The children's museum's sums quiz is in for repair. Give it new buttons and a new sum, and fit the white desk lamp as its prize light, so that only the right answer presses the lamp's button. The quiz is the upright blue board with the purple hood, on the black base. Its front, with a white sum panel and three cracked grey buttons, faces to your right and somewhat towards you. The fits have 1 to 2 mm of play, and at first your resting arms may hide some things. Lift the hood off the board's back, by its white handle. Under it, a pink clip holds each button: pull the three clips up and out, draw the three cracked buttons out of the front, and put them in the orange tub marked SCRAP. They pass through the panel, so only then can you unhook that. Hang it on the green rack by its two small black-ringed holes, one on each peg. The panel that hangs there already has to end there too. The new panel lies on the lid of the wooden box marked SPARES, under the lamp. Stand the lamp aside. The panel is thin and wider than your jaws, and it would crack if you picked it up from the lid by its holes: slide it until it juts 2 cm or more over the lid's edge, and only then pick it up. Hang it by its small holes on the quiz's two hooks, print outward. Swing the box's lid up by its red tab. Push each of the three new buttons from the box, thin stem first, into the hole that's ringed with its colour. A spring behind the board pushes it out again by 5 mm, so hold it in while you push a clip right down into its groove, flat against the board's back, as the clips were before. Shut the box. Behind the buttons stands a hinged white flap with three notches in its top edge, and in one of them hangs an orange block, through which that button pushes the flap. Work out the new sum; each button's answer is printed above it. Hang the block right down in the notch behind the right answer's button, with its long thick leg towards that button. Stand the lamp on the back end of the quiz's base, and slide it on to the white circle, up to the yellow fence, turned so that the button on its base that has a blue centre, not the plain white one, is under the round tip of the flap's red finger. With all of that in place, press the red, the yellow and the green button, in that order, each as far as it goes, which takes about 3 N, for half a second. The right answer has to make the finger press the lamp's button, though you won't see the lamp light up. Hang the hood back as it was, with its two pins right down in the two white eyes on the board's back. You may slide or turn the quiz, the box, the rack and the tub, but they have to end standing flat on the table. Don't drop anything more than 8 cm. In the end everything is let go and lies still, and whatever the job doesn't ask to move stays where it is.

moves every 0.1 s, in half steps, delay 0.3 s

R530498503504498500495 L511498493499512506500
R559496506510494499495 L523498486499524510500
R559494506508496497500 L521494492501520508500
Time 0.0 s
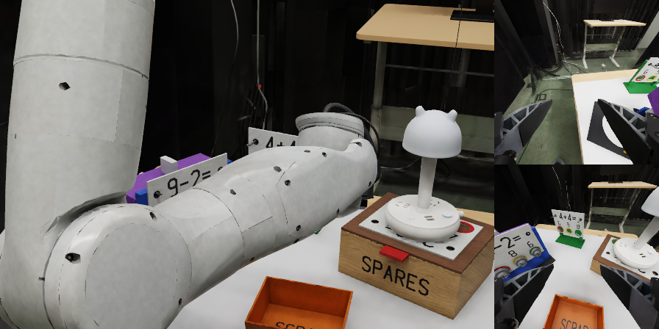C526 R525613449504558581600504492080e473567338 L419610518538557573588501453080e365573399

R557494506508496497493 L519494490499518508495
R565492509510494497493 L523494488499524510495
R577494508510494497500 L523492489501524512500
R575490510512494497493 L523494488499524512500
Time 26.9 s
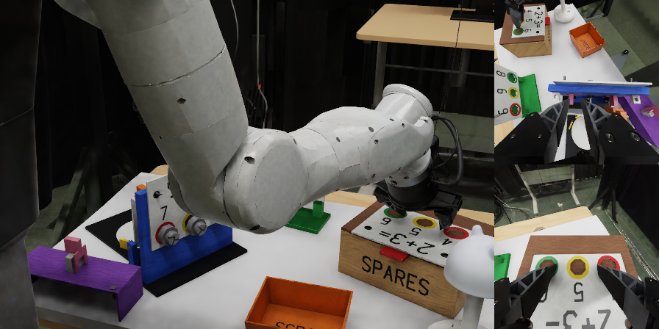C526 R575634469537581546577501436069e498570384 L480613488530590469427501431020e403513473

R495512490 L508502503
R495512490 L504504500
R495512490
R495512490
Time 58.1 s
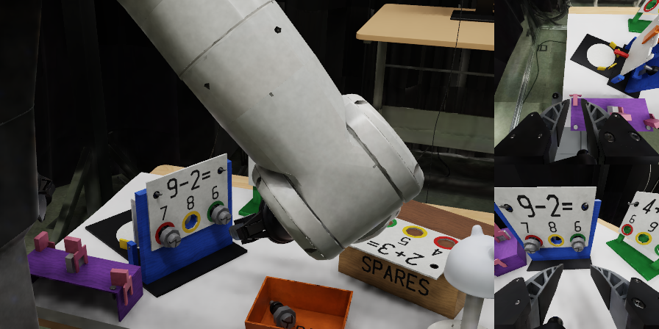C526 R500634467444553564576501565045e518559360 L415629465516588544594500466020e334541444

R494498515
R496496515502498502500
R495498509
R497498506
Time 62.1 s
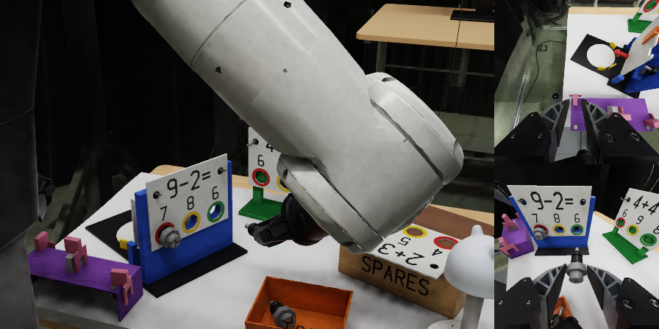C526 R510632453449563559575500566034e524551350 L415628465516588544594500466020e334541444

R535522430482500486490
R533522434482500486490
R528530447485500488490
R522536457489500491490
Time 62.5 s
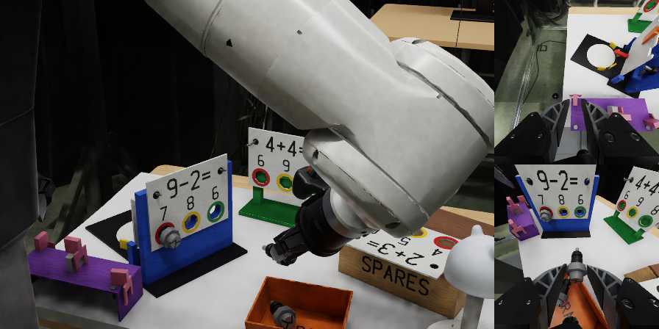C526 R518635439457575550576501564034e527543344 L415628465516588544594500466020e334541444

R516534466493502493490
R512524477495502494490
R503524488
R502524496
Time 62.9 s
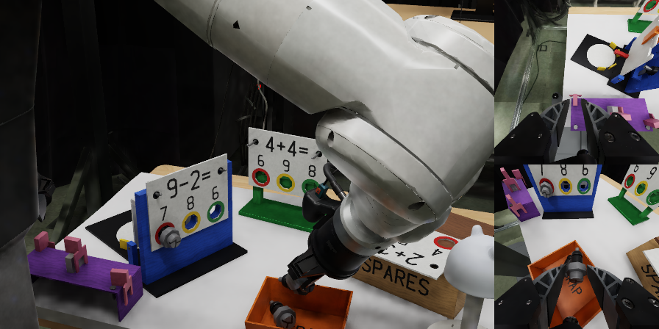C526 R522640432462581545577500564034e528541342 L415628465516588544594500466020e334541444

R500518502
R500514504
R500512504
R500510504
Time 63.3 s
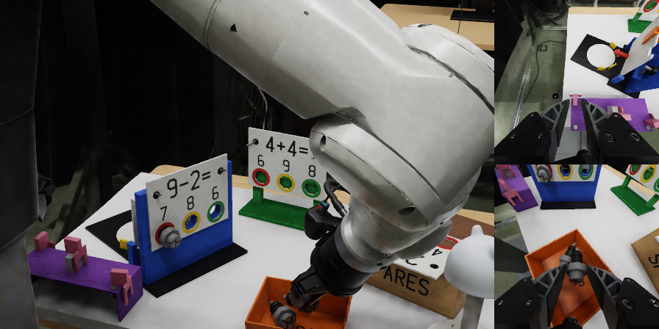C526 R522645430463582544577500564034e527542343 L415628465516588544594500466020e334541444

R500510502
R500510502
R498510502
R498504502
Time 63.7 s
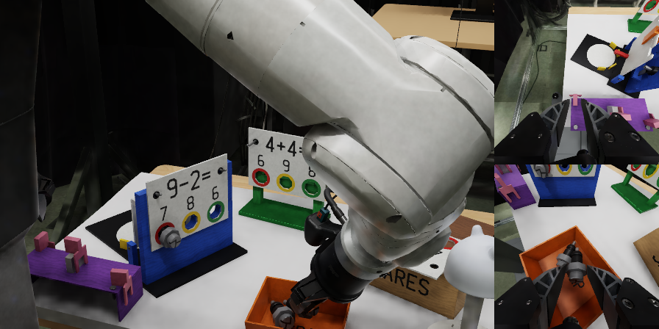C526 R523647430463582544577500564034e526544344 L415628465516588544594500466020e334541444

hold
hold
hold
R500498502500498500514
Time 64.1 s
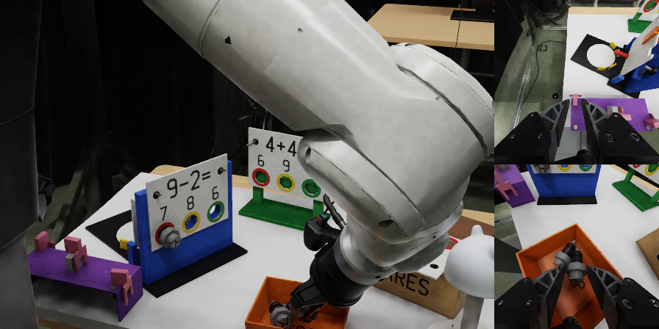C526 R522649430463582544577500564034e525545344 L415628465516588544594500466020e334541444

R500498500500500500513
R502500500500500500511
hold
hold
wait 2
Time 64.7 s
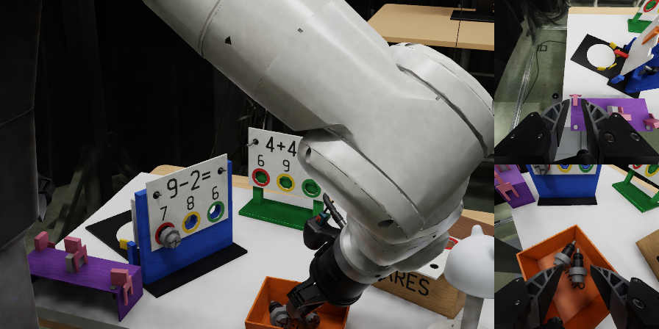C526 R522649430463582544577501564046e526545344 L415628465516588544594500466020e334541444

R498468502
R496436502
R475446511506498503500
R449474513509498509500
R443486516509498511500
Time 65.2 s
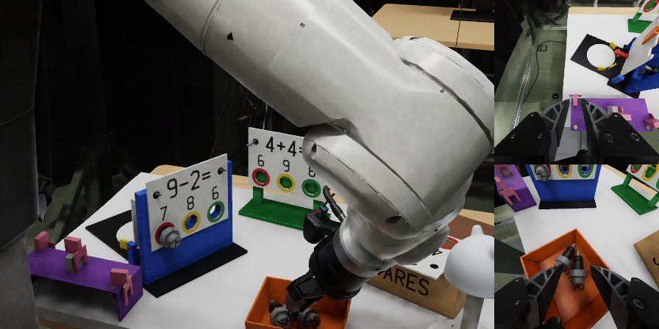C526 R522642432463581545577500564046e526543343 L415628465516588544594500466020e334541444

R442490524511498511500
R437494531513500511500
R437494531513500511500
R437492533513500513500
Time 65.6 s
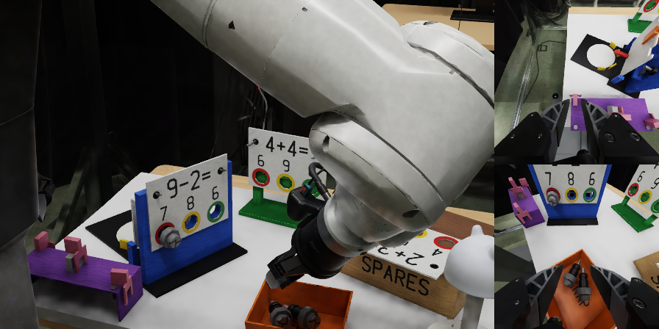C526 R512637435457576549576501565046e526542341 L415628465516588544594500466020e334541444

R435492535513500513500
R439492533513500511500
R439492533513498511500e466536504
R441492532513498511500e464536506
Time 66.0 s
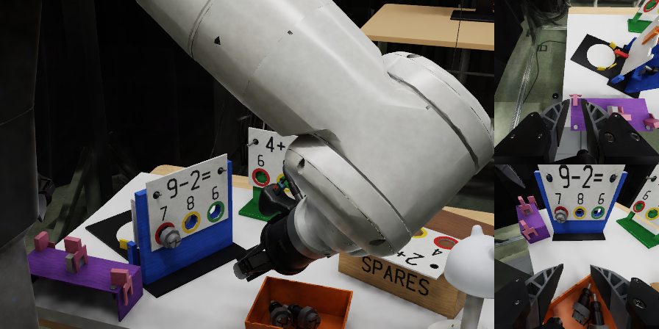C526 R499637441451567556575501566046e522548341 L415628465516588544594500466020e334541444

R447492530511500511500
R462496522509502509500
R472496517507502507500
R473498515505500506500
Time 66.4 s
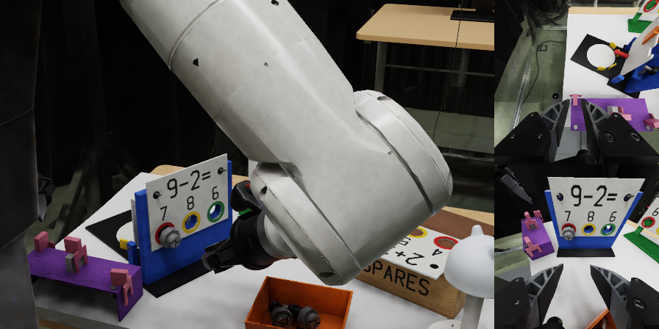C526 R488635447446558560574500567046e517553342 L415628465516588544594500466020e334541444

R477498514504500504500
R483498512504500504500
R487498509
R489498507502500502500
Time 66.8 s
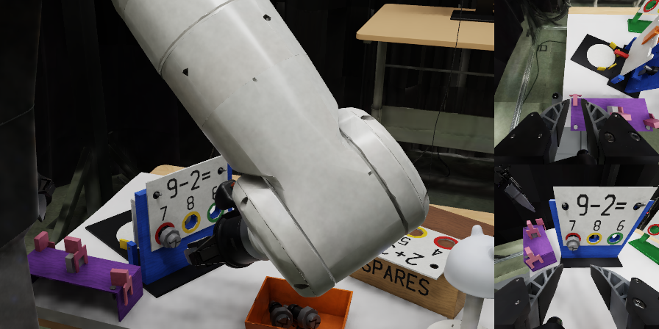C526 R482635450443554562574501567046e514556343 L415628465516588544594500466020e334541444

R489498507
R489498507504500502500
R489498507
R492500505
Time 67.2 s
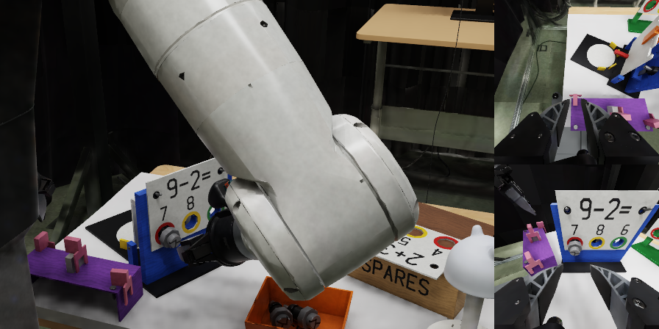C526 R480634451442552563574501567046e513557344 L415628465516588544594500466020e334541444

R496500504
hold
hold
hold
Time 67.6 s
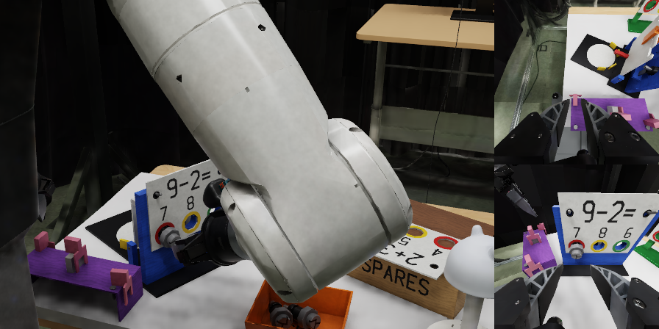C526 R478634452442551564574500567046e512558344 L415628465516588544594500466020e334541444

hold
R482502518
R466506536500502502500
R459502547
R463502546
R475500533
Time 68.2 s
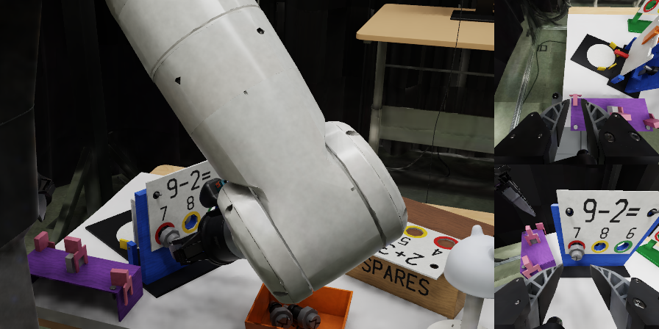C526 R475635455442551564574501567046e510560346 L415628465516588544594500466020e334541444

R486498520
R497500508500500500460
R498500502500500500460
R500502500500500500467
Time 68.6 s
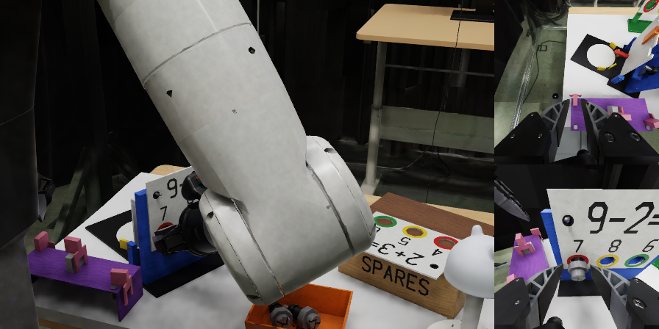C526 R470636461442550564575501567046e507564351 L415628465516588544594500466020e334541444

R500500500500500500467
R500500500500500500467
R516502482
R532502464
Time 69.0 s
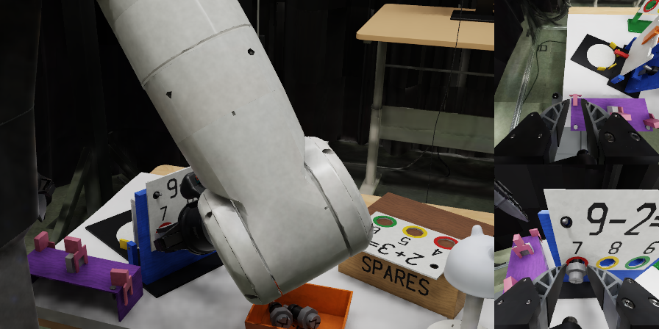C526 R469636462442550564575501567034e508563350 L415628465516588544594500466020e334541444

R547502447
R552502442
R539506450
R543506451494506497490
R551502450489512495490
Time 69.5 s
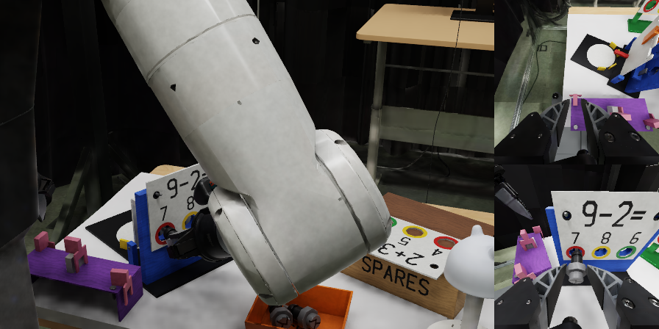C526 R477635454442549565575500566034e510560346 L415628465516588544594500466020e334541444

R549504451487514495490
R549504452483518494490e499470456
R557504452481524492490e497468454
R536502464487518495490
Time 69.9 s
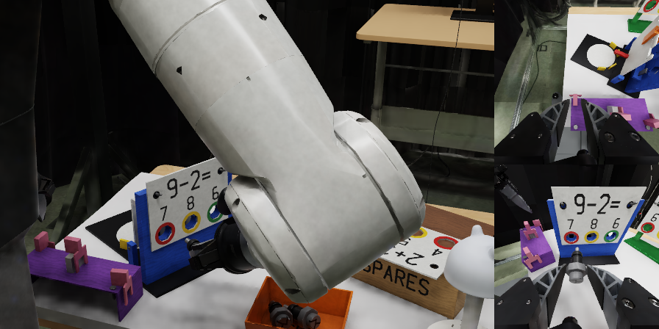C526 R487635446448554566579501561034e513554339 L415628465516588544594500466020e334541444

R534504460483516496490
R552500458481524494490
R539500468487516495490
R534504462485516496490
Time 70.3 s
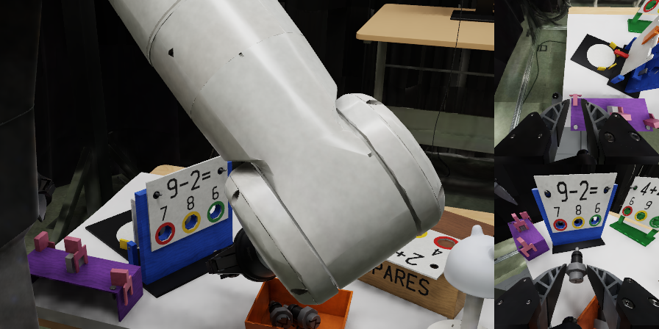C526 R499635438464565566589504545034e513548331 L415628465516588544594500466020e334541444

R552500460481524492490
R537500468485516496490
R533502466485516496490
R552500460481524492490
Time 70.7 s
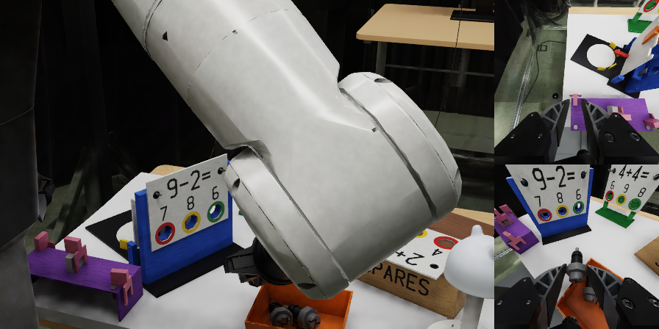C526 R508635433476573564595503532034e513544328 L415628465516588544594500466020e334541444

R537498470487518495490e484494482
R529510473490516497490e481502488
R533516472488518497490
R535516474487516495490
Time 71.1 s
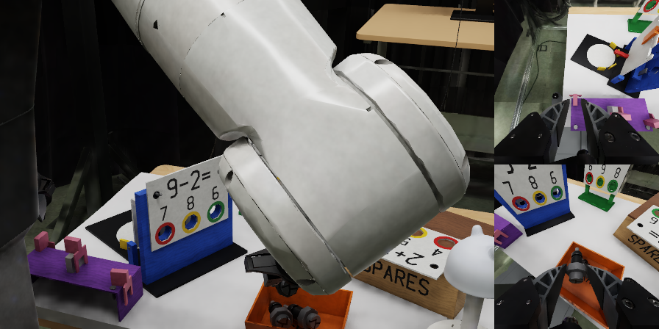C526 R516635427487580558598502519034e512542324 L415628465516588544594500466020e334541444

R520510484494510497490
R505516493
R502522496
R502522500
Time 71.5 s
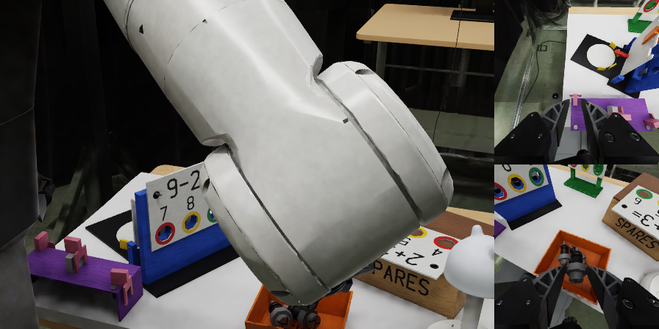C526 R522638422495585553600500509034e510543323 L415628465516588544594500466020e334541444

R502516504
R502512504
R502512502
R502514498
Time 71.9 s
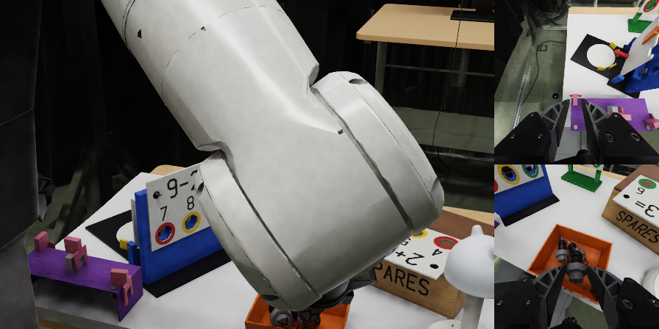C526 R522642421495585553600500509034e509544324 L415628465516588544594500466020e334541444

R501518494
R499518494
R497512494
R497508494
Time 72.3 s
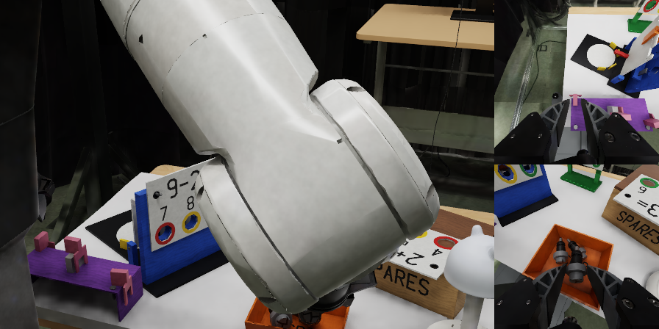C526 R523644422495584554600500509034e509545325 L415628465516588544594500466020e334541444

R497506494
R497504494
R498504496
R498504496
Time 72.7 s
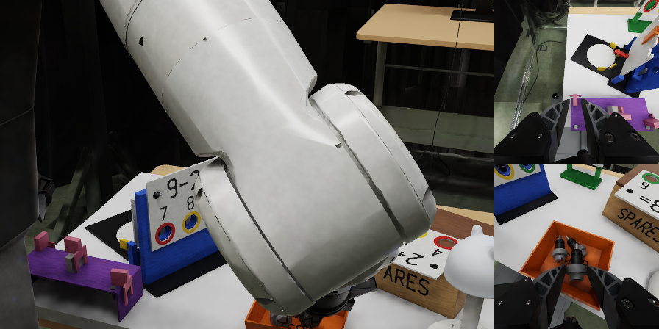C526 R523645422495584554600500509034e509546325 L415628465516588544594500466020e334541444

R497504494
R497504494
R498504496
R498504496
R497504494
R497504494
R497504494
R497504494
R497504494498500500514
R498504496498500500513
R498504496498500500511
hold
R502498502
R502498502
R502498502
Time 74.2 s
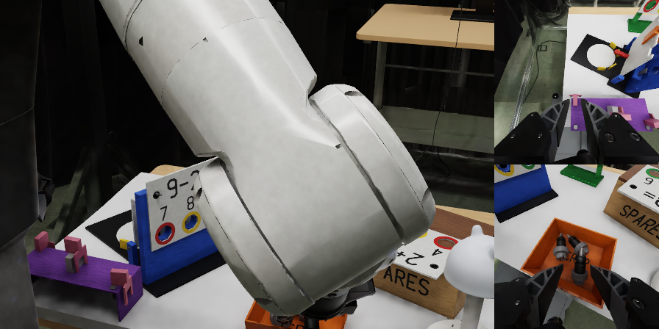C526 R522646421495585553600500509046e509546325 L415628465516588544594500466020e334541444

R501462506500498500500
R499426508500494498500
R484434518500478496500
R470460521495466494500
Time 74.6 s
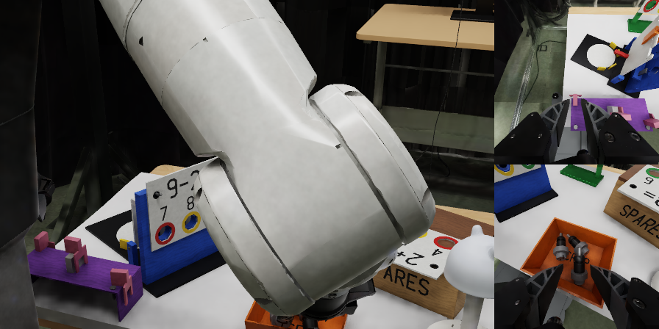C526 R523643422495585552600500508046e510545325 L415628465516588544594500466020e334541444

R473470529497462492500
R476472539499460492500
R476476539499460492500
R480472540499462492500
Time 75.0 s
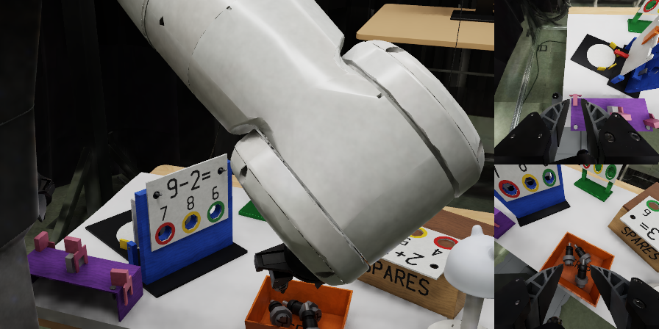C526 R518633426488586549596497528046e517539327 L415628465516588544594500466020e334541444

R480472540499462492495
R480472542499462492495
R481470544501462492500
R485470546501462490500
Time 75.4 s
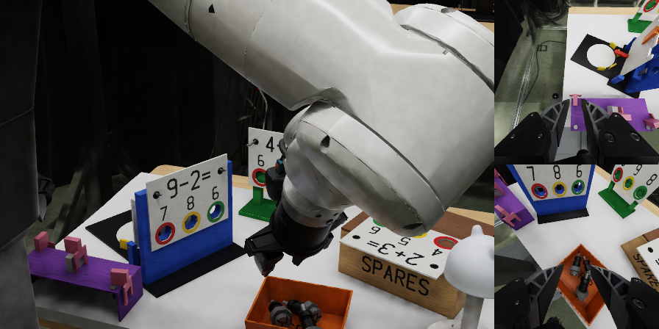C526 R512630431479588542585495553044e526537335 L415628465516588544594500466020e334541444

R483470546501462492500
R483468550501464492500
R483468550503464492500
R479468552503464494500
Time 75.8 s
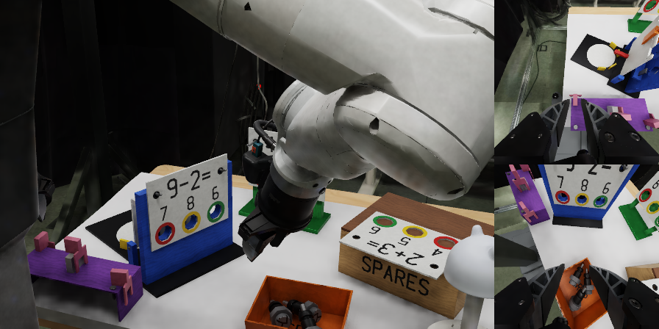C526 R506626437472590533566493575041e531537344 L415628465516588544594500466020e334541444

R479470549501464494494
R477468551503464494494
R477468551503464494495
R475470549501464494500
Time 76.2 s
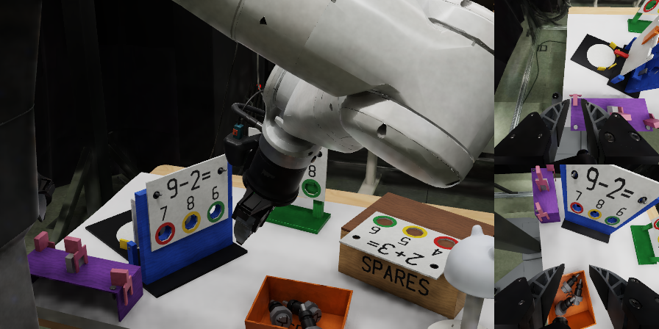C526 R501621445469592522540492591037e533540356 L415628465516588544594500466020e334541444

R475468549501464494500
R473468549501462494500
R473470547501462494500
R471470547501464494500
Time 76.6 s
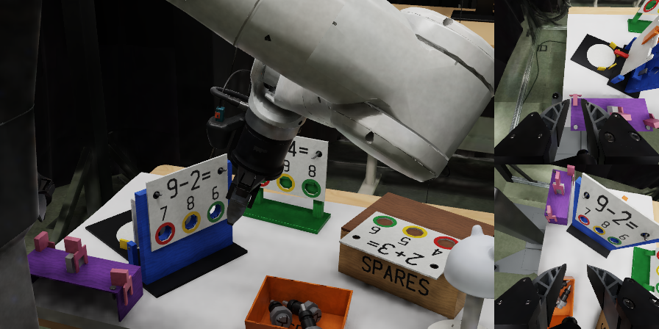C526 R496617451468594513517492598034e533544366 L415628465516588544594500466020e334541444

R471472545501464494495
R471472545502462496495e498486575
R472472543499462494500e500476576
R481466546501464492500
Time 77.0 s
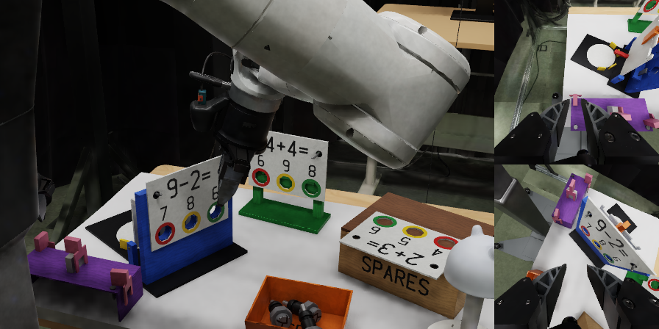C526 R491613458471596504490493599032e531546380 L415628465516588544594500466020e334541444

R475466549501464494500
R472472541499464494500
R481482528502478496500e499470548
R483484526502482498495e505462544
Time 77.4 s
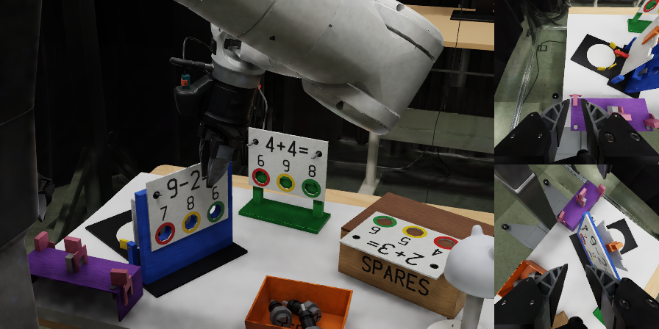C526 R485608465476597493460497592030e530542394 L415628465516588544594500466020e334541444

R497480526501480494495
R491478529502478496500
R488488517500484498500
R489490513500488498500e501466530
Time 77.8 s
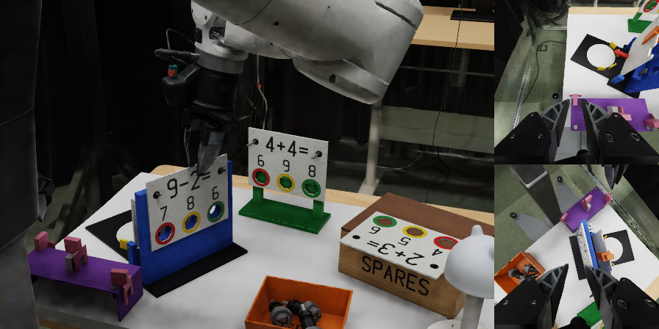C526 R482606469479597490448498586025e528539403 L415628465516588544594500466020e334541444

R491492511500488498500e505458530
R502484518502490496500
R498486516502492496500
R493492511500490498500
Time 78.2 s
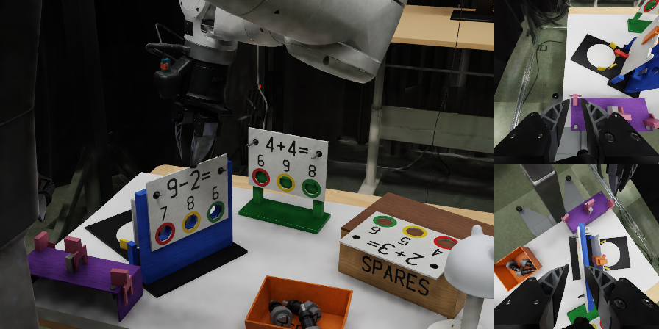C526 R480605471481597487440499580025e526536408 L415628465516588544594500466020e334541444

R493494511500488498500e499464524
R495494507500492498500e503456524
R505486512
R505490510
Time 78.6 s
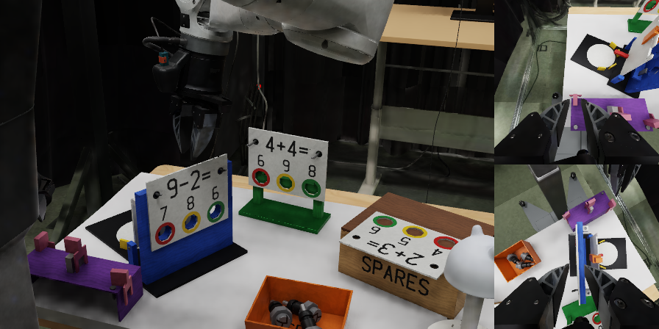C526 R478604472483597485434500576025e526532412 L415628465516588544594500466020e334541444

hold
hold
hold
hold
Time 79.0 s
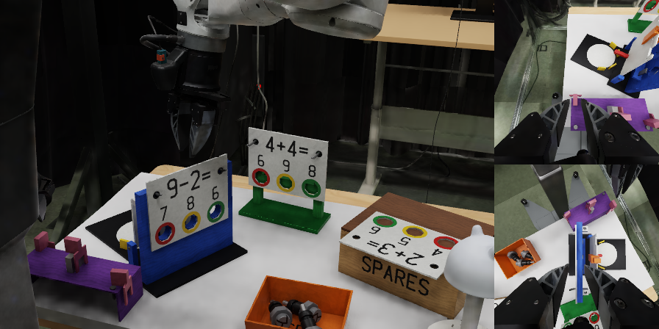C526 R479603474485598486433500575025e526528414 L415628465516588544594500466020e334541444

R498520498
R497542494
R495548488
R495542488e497494506
R495528492e499482510
R502508502
R501498506502500500475
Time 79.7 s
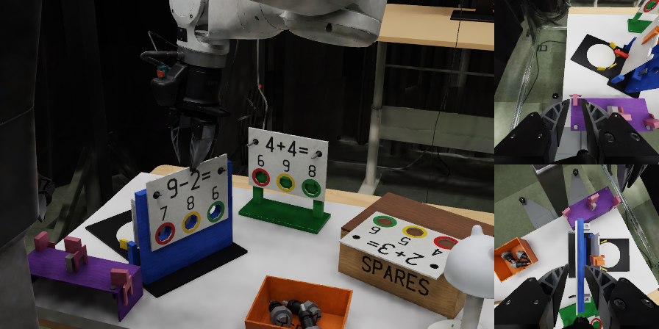C526 R477611472484598486433500575025e525529414 L415628465516588544594500466020e334541444

R500500500500500500475
R500500500500500500488
hold
hold
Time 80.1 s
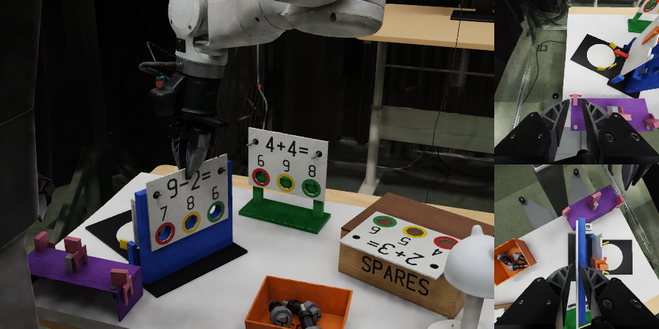C526 R477612473484598486433500574002e525528415 L415628465516588544594500466020e334541444

hold
R506496495
R509494491
R514492484e517476492
R518490482e519470490
R533484472
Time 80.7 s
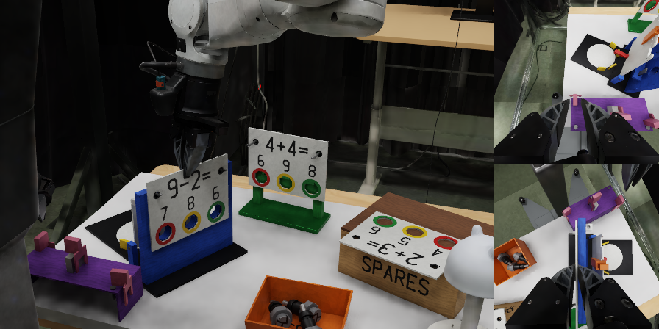C526 R478612472484598486433500574003e527526414 L415628465516588544594500466020e334541444

R542484461500502498498
R547448471500514498498
R548414483500522500498
R548390501504524500498
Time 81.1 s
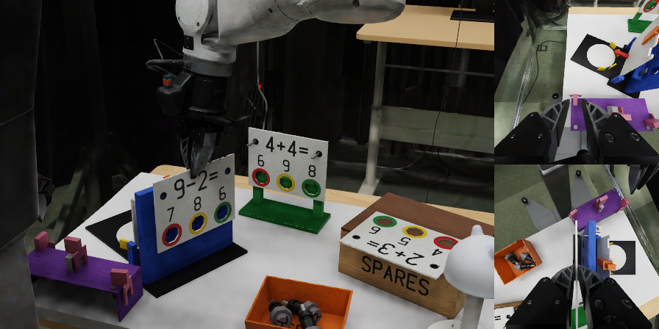C526 R483610466484598486433500574003e531522410 L415628465516588544594500466020e334541444

R548388501502526498498e528438463
R550392513502530500498e521438472
R557394524504534498498
R558420538504538498498
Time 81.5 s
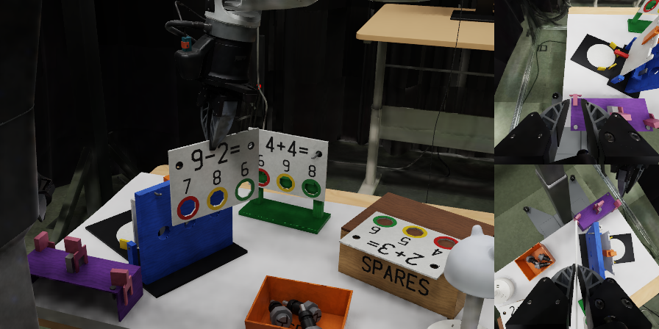C526 R491591463482597487446501584003e537514402 L415628465516588544594500466020e334541444

R553444547504540500498
R550468551500540500498e495470513
R548480555500538500498e490470523
R530486539502522498498
